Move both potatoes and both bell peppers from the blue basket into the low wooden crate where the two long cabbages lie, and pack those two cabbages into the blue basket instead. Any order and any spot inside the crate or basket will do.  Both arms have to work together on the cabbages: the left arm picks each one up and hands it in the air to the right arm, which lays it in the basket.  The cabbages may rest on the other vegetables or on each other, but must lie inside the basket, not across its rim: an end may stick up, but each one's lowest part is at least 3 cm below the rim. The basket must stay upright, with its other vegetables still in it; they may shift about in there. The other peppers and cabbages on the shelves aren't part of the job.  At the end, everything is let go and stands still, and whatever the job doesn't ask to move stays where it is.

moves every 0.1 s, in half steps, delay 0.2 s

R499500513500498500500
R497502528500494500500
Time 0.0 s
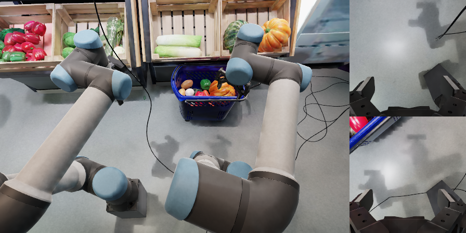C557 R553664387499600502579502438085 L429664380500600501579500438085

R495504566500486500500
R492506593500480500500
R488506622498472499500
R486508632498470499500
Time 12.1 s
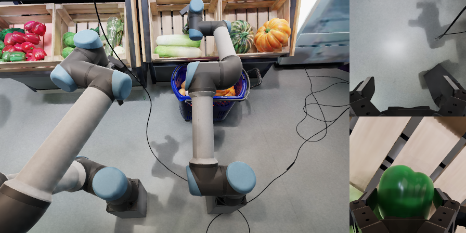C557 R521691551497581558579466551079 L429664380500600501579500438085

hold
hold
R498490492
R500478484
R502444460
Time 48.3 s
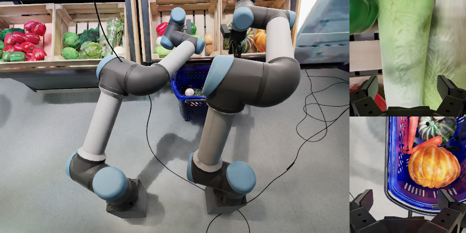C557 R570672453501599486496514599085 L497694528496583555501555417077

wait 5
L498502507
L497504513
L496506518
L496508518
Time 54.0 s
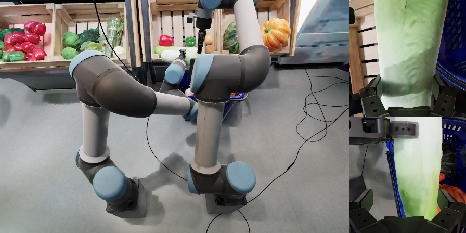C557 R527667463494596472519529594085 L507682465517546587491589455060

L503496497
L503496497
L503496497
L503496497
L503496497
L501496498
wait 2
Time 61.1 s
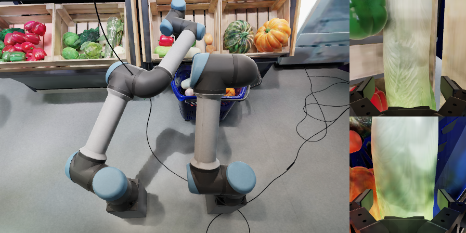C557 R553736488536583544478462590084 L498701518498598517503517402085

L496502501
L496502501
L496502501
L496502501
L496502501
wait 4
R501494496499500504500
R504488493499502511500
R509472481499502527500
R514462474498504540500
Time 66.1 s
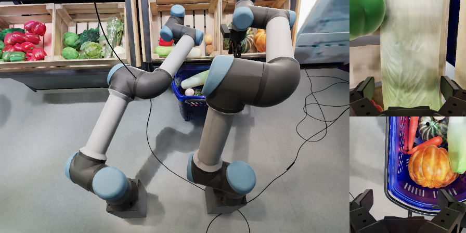C557 R569672453501599486495514599084 L498713521498598517503517402085

L501526502
L499526504
L499526504
L499518502
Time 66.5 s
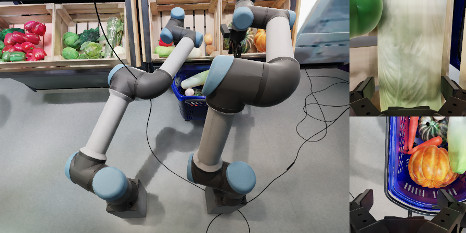C557 R569672453501599486495514599084 L498716522499598517503517402085

L500508500
L499504498
hold
hold
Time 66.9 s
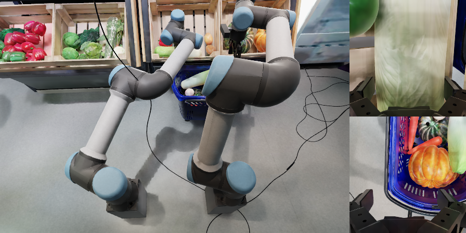C557 R569672453501599486495514599084 L498718522498599517503517402085

hold
hold
hold
hold
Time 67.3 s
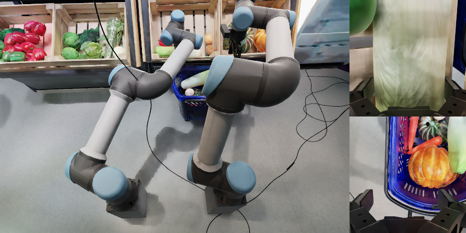C557 R569672453501599486495514599084 L498718522498599517503517402085

hold
L500496500500498500460
L500496500500498500460
L500496500500500500460
L501500502500500500460
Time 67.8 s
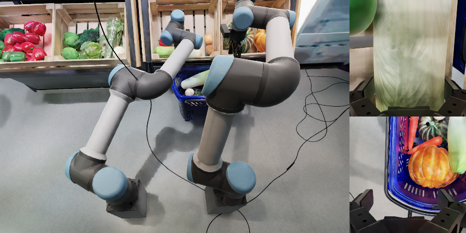C557 R569672453501599486495514599084 L498718522498599517504517402072

L500500500500500500460
L500502500500500500460
L500502500500500500460
hold
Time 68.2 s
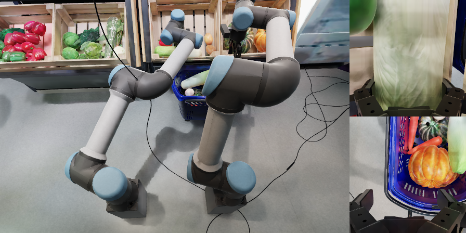C557 R569672453501599486495514599084 L498717522498598517504517402069

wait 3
L500492494
L503478487
L504452476
L508434469502502499490
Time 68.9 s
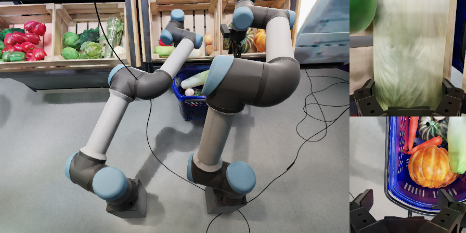C557 R569672453501599486495514599084 L498716521498599517504517402069

L508420462506502500490
L510416462510502499490
L511400458520504499490
L514386453526508497490
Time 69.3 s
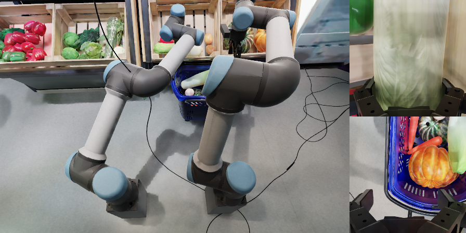C557 R569672453501599486495514599084 L499702514499598521503521402069

L517388439536510496490
L518402431541510497490
R491496506498504501500 L520436414546512496490
R483490513496506501500 L520460405548512495490
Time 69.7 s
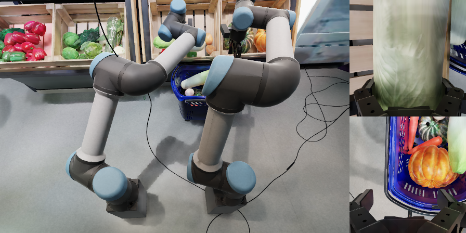C557 R569672453501599486495514599084 L500686505502592539499539408069

R456476529492512500500 L518484398550514495490
R437464542490518501500 L518488398551512496490
R411456555486524502500 L518494398549512497490
R400454558484526502500 L520494397548512495490
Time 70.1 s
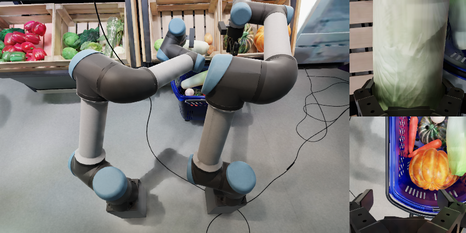C557 R563669457500598481502519598084 L503682488508575566494566425069

R387472548486522502500 L518494406545512496490
R381488535490518501500 L516494413541512497490
R385514513494512500500 L512496437529508498490
R395524502496508501500 L509498456518506497490
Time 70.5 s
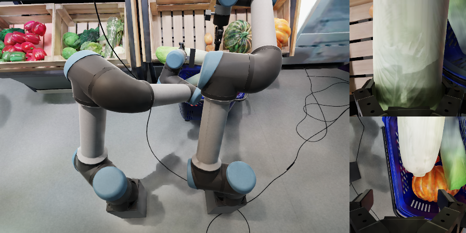C557 R540664466495596472517528594084 L506681469516551585491586450069

R426526493 L505496480508502498490
R451518495 L504500491
R479508499
R492500500
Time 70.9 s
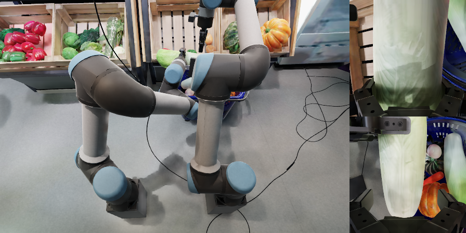C557 R528668465494595471519530594084 L507681465517546587492589455069

R499496502
hold
R501496502
R501496502
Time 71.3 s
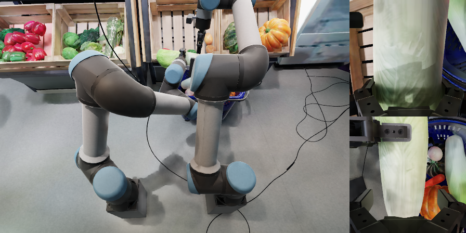C557 R527669465494595471519530593084 L507681465517546587491589455069

R501496502
R501494502
R501494502
R500496500
hold
R500496500
R501494502
R501494502
R500496500
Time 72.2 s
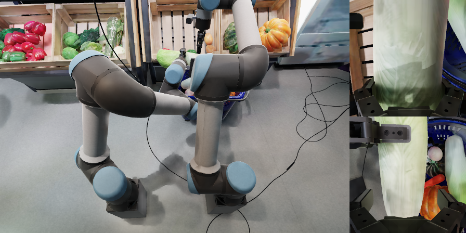C557 R527669465494595471519530594084 L507681465517546587491589455069

hold
hold
R501496502
R500496500
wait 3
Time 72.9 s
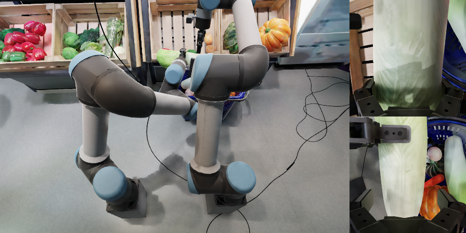C557 R527668465494595471519530594084 L507681465517546587491589455069

hold
R499510496
R499520490
R497536482
R496546478
R495550481
R495548483
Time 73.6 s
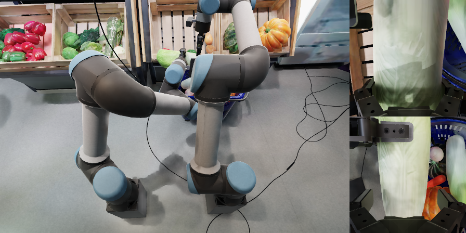C557 R526675462494596471519530594084 L507681465517546587491589455069

R496538486
R497534488
R497526490
R496524493
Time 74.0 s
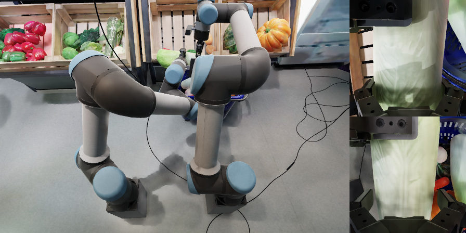C557 R526682460494596471519530594084 L507681465517546587491589455069

R497510497500500500460
R498500499500500500460
R498496501500500500460
R499500498500500500460
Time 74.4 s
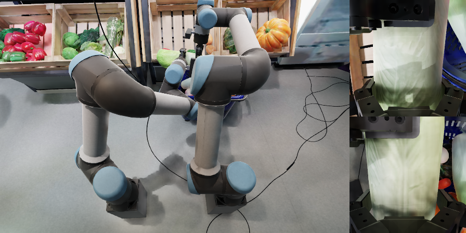C557 R526684459494596471519529594069 L507681465517546587491589455069

R499500498500500500460
R499502498500500500460
R498502501499500498460
hold
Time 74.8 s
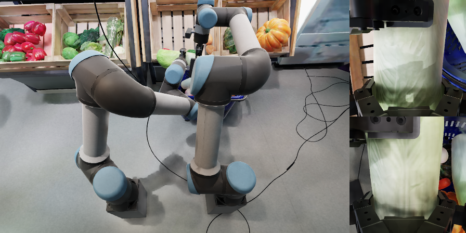C557 R526684459494596472519529594068 L507681465517546587491589455069

L498498501500500500516
L500498500500500500516
L500498500500500500516
L500500500500500500511
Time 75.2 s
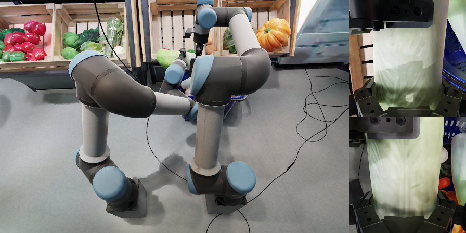C557 R526684459494596472519529594068 L507681465517546587491589455079

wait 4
L492496494
L486492487
L467482470
L451474455
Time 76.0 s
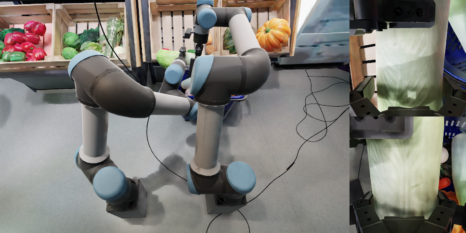C557 R526684459494596471519529594068 L506680463517546587491589455085

R514504496 L429462438
R525510493501498498490 L420456428
R558524484502496491490 L423458432
R581532478503494487490 L434464439
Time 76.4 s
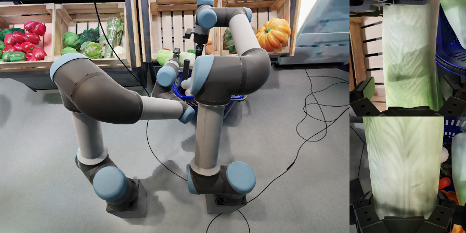C557 R528685459495596471519529594068 L495674454518546587491589455085

R610542470504494482490 L454478461
R620546469505492482490 L468486474
R620554469507492479490 L485496490
R612558469507492479490 L491500496
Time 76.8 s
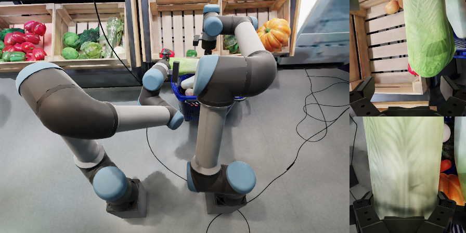C557 R548694454508596474518524595068 L486668445518545587491589455085

R581574476507492479490 L496504501
R557588482505492480490 L496504501
R525602491505492480490 L498504501
R509608495505492480490
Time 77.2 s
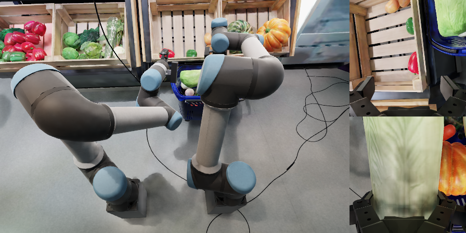C557 R562709450521595479516518597068 L485668444518545587491589455085

R497590497505494486490
R497566497502496491490
R499544496
R499538496
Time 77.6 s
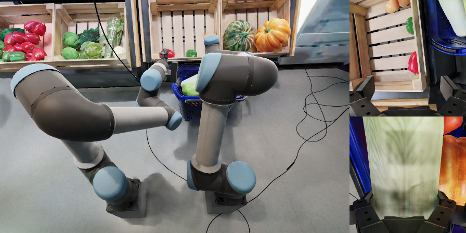C557 R562723450530594482514515598068 L485668444518545587491589455085

R499532496
R497530497
R499518496500500500514
R499510496498500501514
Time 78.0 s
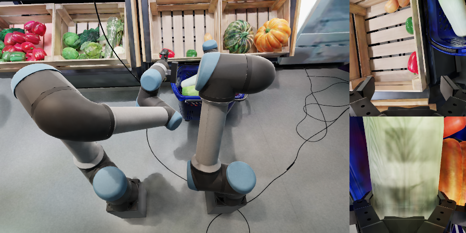C557 R562729450531593482513514598068 L485668444517546587491589455085

R501504496498500501514
R499504496498500501509
R499504496
R501502496
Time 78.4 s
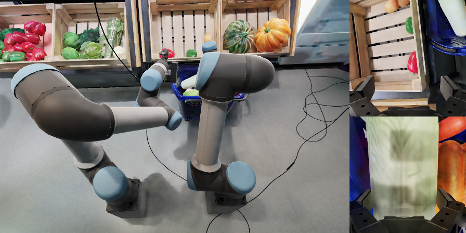C557 R562730450531593482513515598082 L485668444517546587491589455085

R501502496
hold
hold
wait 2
R501486502
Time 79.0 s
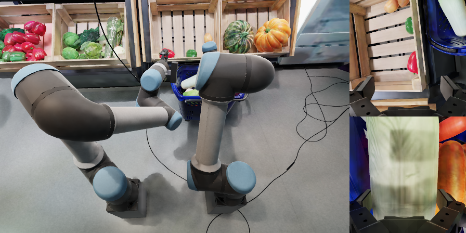C557 R562730450531593481513515598082 L485668444517546587491589455085

R499470504
R502432506
R502402506501500504500
R509372495503496510500
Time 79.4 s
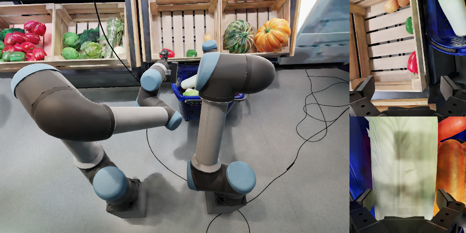C557 R562726450531593481513516598082 L485668444517546587491589455085

R517362485502494514500
R523368477502494516500
R523380477502494516500
R518416483503496512500
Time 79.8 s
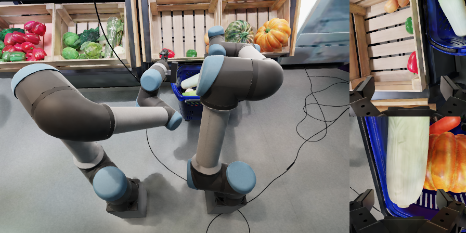C557 R565700447523596482509516598082 L485668444517546587491589455085

R513442488502496508500
R505474496
R502486499
R501494502
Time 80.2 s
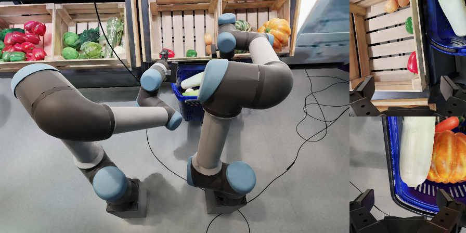C557 R567691445519597484506516599082 L485668444517546587491589455085

R501494502
R501494502
hold
hold
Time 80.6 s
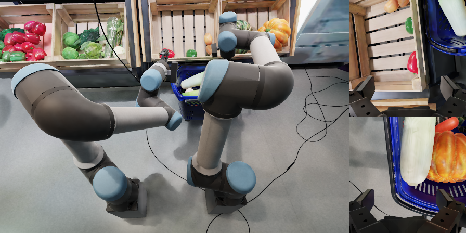C557 R567690445519597484506515599082 L485668444517546587491589455085

hold
hold
hold
hold
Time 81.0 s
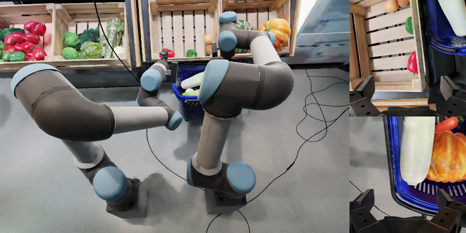C557 R567690445519597484506515599082 L485668444517546587491589455085

hold
hold
hold
hold
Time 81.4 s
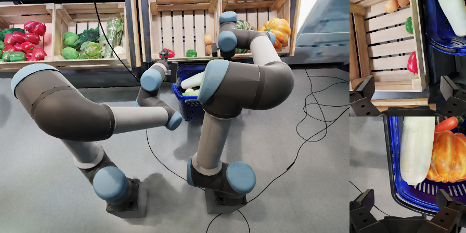C557 R567690445519597484506515599082 L485668444517546587491589455085

hold
hold
hold
hold
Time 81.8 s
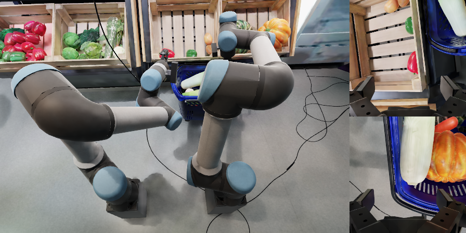C557 R567690445519597484506515599082 L485668444517546587491589455085

done
